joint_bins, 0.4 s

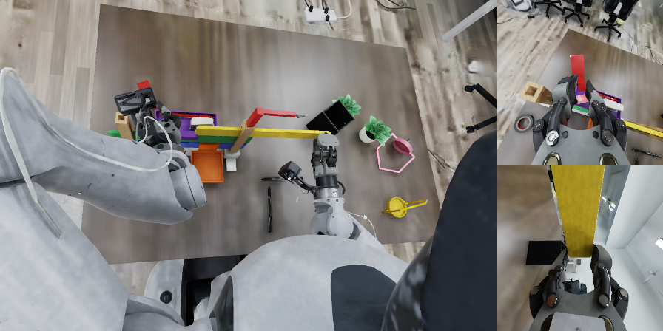R joints 74 54 -119 -120 -165 11 40, 395 -204 187, 100 0 1, -1 0 100, 43. L joints -36 -59 66 -133 -96 23 78, 438 241 234, 88 18 -45, 28 -94 18, 13. Camera 141 208 875, 24 -26 -94, -6 -96 26

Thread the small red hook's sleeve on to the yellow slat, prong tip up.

128 128 128 128 128 128 128 0 250 210 43 130 238 221 156 0
